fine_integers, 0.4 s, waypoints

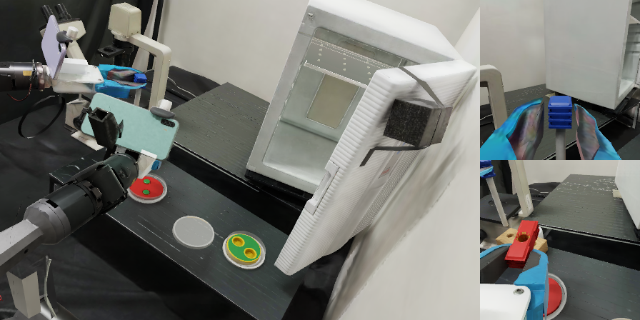R 336 -190 274, 91 23 -36, 24 -97 -2, 24. L 460 -64 346, 78 -62 3, -62 -78 -1, 24. Camera -268 -525 775, 81 18 -56, 39 -87 29
33627,-19030,27352,-24504,-2762,-16837,2435,45979,-6424,34628,18060,-6339,18635,2356

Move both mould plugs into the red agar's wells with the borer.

33657,-19211,27643,-24463,-2555,-17116,0,46216,-6278,33373,18122,-6349,18677,1234
